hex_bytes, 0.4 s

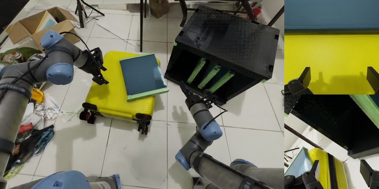R 249 608 348, -10 36 93, 66 73 -21, 66. L -201 582 390, 41 91 10, 25 0 -97, 88. Camera 855, 0 90 43, 100 -1 0

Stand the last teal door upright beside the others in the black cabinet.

57E7CB6EFB42609BCA3E97FC7FE803800800800000
